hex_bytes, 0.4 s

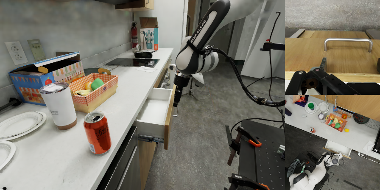R 170 404 677, -14 99 6, -28 2 -96, 88. Camera 543, -2 46 89, 100 4 0

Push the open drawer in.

5377FF88582672E80C000
